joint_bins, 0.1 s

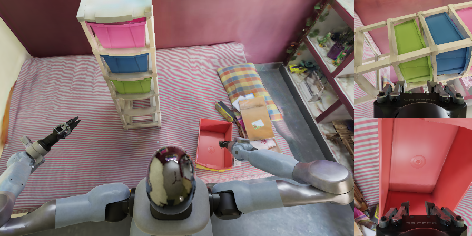R joints -65 -30 7 136 -53 6 -23, 385 -312 209, 55 9 -83, -3 100 9, 31. L joints 28 29 41 -93 -142 37 70, 397 474 454, 76 -65 0, -17 -20 97, 43. Camera -111 -1 1313, 52 -3 -86, -1 -100 2

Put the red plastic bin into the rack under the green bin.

136 121 105 125 130 125 145 76 128 128 128 128 128 128 128 107
